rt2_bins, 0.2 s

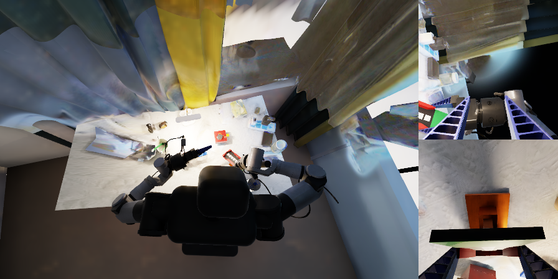R 277 -171 81, 11 9 -99, -65 76 0, 72. L 326 14 270, 49 -86 12, -18 4 98, 49. Camera 42 21 1297, 30 0 -95, 3 -100 1

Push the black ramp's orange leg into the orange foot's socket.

0 128 128 128 128 128 128 179 128 128 128 128 128 128 130
